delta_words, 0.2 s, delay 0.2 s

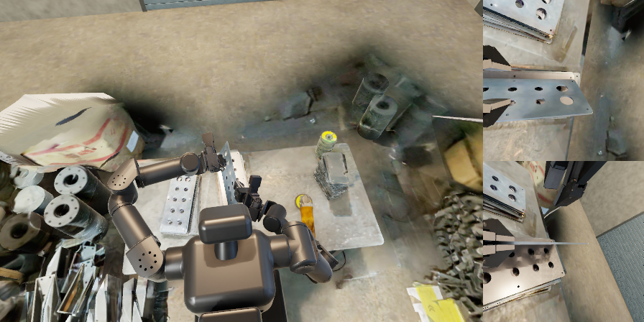R -48 1183 586, -40 45 80, 88 44 19, 5. L -137 1122 656, 4 93 38, 97 -12 20, 37. Camera 1363, -2 85 52, 100 2 0

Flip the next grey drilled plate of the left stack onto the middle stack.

R right 35 down 21 away 7 tipnear 3 cw 1 tipleft 15 close 5 L left 85 down 42 near 34 tipnear 1 cw 4 tipright 9 open 2
